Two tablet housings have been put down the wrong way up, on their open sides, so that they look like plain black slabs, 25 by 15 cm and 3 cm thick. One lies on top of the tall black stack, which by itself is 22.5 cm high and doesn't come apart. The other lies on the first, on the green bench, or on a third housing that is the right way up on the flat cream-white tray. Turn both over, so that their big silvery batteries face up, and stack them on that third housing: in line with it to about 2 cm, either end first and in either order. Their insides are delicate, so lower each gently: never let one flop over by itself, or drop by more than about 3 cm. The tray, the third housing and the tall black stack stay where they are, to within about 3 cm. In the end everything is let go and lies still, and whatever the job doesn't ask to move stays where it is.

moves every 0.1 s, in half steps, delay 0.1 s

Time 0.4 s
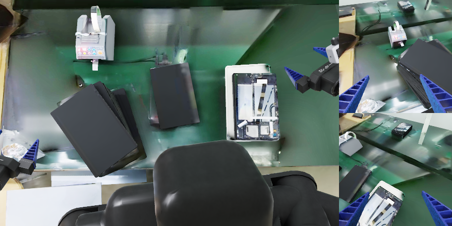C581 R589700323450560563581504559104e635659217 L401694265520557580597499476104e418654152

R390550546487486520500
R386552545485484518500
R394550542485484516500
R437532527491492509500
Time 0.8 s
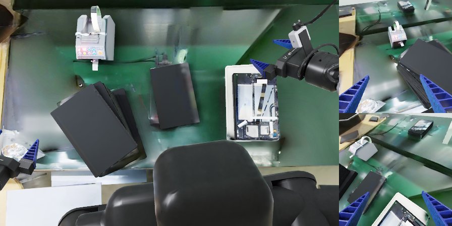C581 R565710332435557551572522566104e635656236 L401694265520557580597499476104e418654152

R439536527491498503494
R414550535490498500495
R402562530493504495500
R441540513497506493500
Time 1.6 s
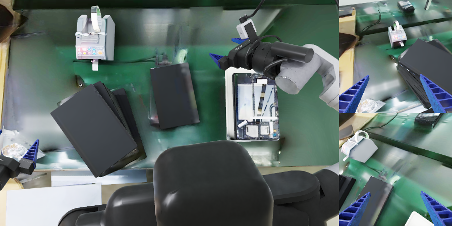C581 R542728342446566553580520556099e622669261 L401694265520557580597499476104e418654152

R407574510493520481500
R411572513491520480500
R417576516489520480500
R417576516489520480500
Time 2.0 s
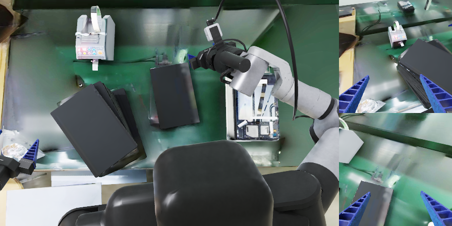C581 R524744344465576555590511542099e602685273 L401694265520557580597499476104e418654152

R419578516487522482495
R421578516486522484495
R429574517486520486500
R435570516484520485500
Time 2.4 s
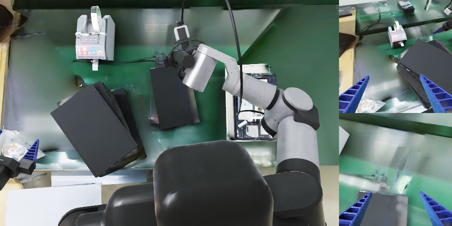C581 R506760347482584551596504527095e574692280 L401694265520557580597499476104e418654152

R453552515488516488500
R468536511493512493500
R491518509497506495500
R497504504
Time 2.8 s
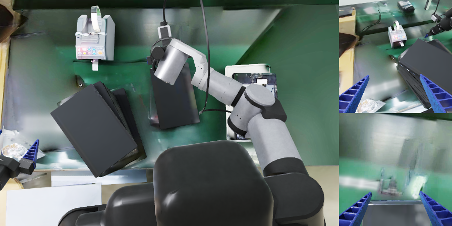C581 R499769349491588546598500519095e555691281 L401694265520557580597499476104e418654152

hold
hold
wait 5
R500508498
R500514498
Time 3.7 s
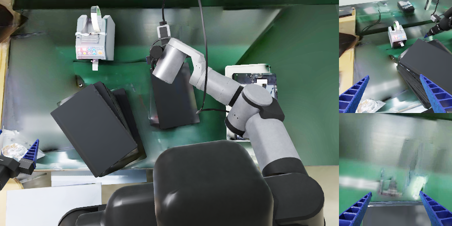C581 R499769349491588546598500519095e554691281 L401694265520557580597499476104e418654152

R503530496
R505544493
R508548485
R509544483
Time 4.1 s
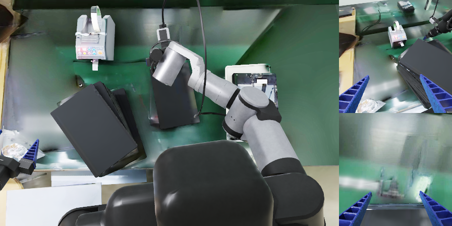C581 R498775348491588546598500519095e553692280 L401694265520557580597499476104e418654152

R507530479e512506500
R508516475e522502503
R507504479500496498500
R502502474
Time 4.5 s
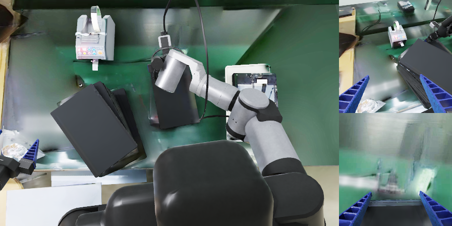C581 R499779344491588546598500520095e555694279 L401694265520557580597499476104e418654152

R504502472496496499500
R505504470496494499500
R505506468496496499500
R505508466494496497500
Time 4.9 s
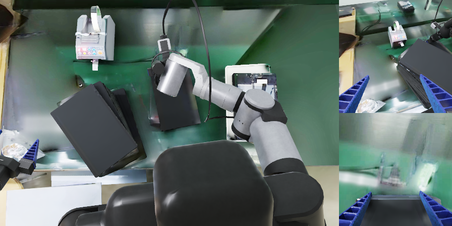C581 R499778340489588545597501522095e559695279 L401694265520557580597499476104e418654152

R505510464494496497500
R506512462494496497500
R508512463492496497500e516498502
R508514461492496497500e516498504
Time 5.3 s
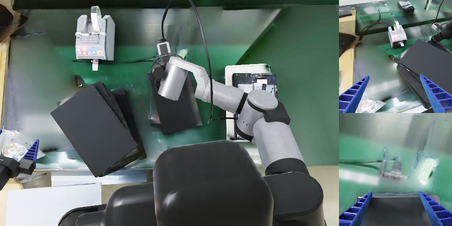C581 R499777336488589544597501525094e561695279 L401694265520557580597499476104e418654152

R508514459492496497500
R509516455492494497500
R511518455492494497500
R500500500500500500500
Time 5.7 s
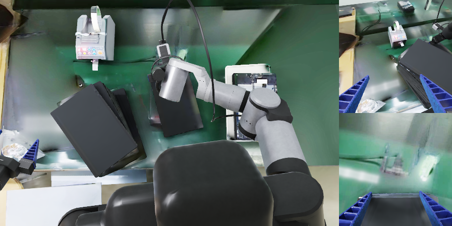C581 R499776333487590543596501527094e562694280 L401694265520557580597499476104e418654152

R500500500500500500500
R503502494
R503504490
R505504497
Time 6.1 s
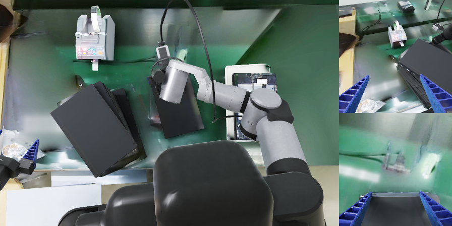C581 R498776333487590542596501528094e563694280 L401694265520557580597499476104e418654152

R505502497
R504502499
R504502499
R504506501496500497500
R504508501494500497500
R503512505488502496500
R501516506483502493500
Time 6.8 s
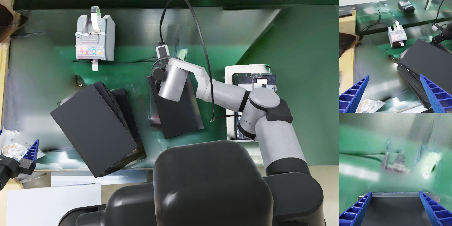C581 R498777333488592538596501528094e560693280 L401694265520557580597499476104e418654152

R503514505483502493500
R506512503485502494500
R507508493489502494500
R508506485492500497500
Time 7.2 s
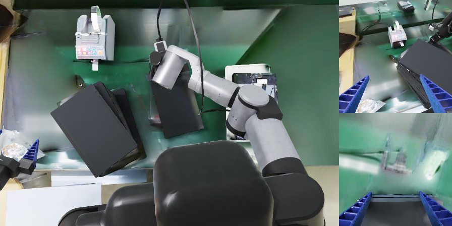C581 R498779334492596528596500527094e553691281 L401694265520557580597499476104e418654152

R507504479492498497500
R506506473492498497500
R507506471492496497500e507492507
R507506471490496497500e507492507
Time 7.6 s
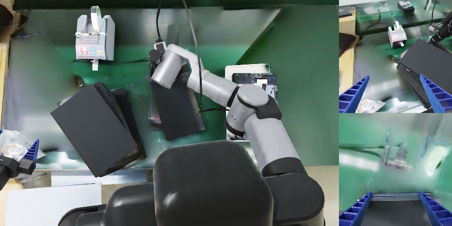C581 R498779331492597524596501529094e553690281 L401694265520557580597499476104e418654152

R510506471493496495500
R509506471493496495500
R509508471490496497500
R509508467490498497500
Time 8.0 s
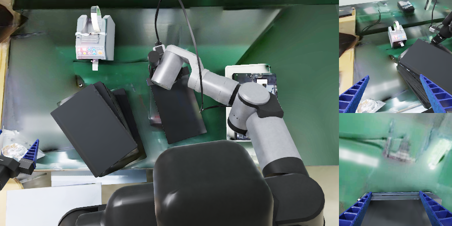C581 R499779327493598520595500532094e553689282 L401694265520557580597499476104e418654152

R500500500500500500500
R500500500500500500500
hold
R503500496
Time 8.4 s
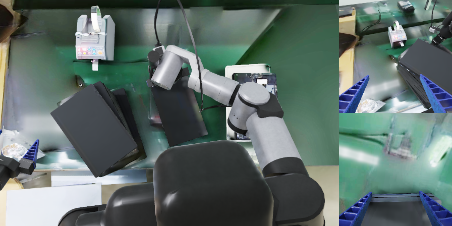C581 R499779326493598520595500532094e554689282 L401694265520557580597499476104e418654152

hold
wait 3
R503502496
R503504494
R505506491496500497500
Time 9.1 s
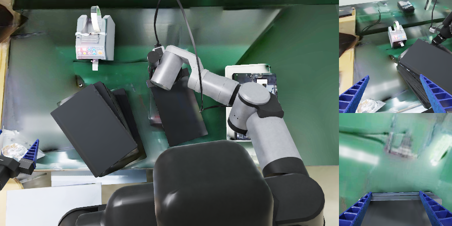C581 R499779325493598520595500532094e554689282 L401694265520557580597499476104e418654152

R506506489494498497500
R506506487494498497500
R507506483
R507506481494498497500
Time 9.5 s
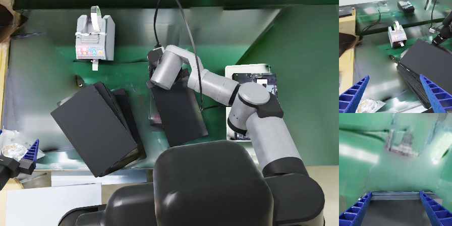C581 R499779324494598518595500533094e554689282 L401694265520557580597499476104e418654152

R505506479494498497500
R507506479492498497500
R508508477492498497500e501492506
R507508479494498497500e503492507
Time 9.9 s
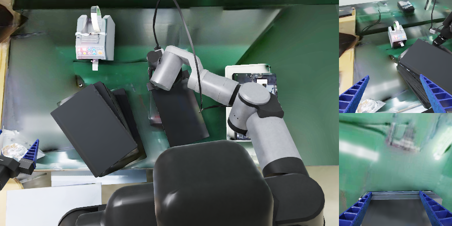C581 R499779321494599514594501534094e554689282 L401694265520557580597499476104e418654152

R509506483496498497500
R507504481494498497500
R507504481494498497500
R507504481494496497500
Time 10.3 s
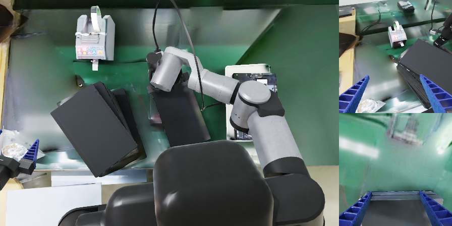C581 R500779319495599512594500535094e554688283 L401694265520557580597499476104e418654152

R505506481494496497500
R507506481494498497500
R507506479494498497500
R508506477494498497500
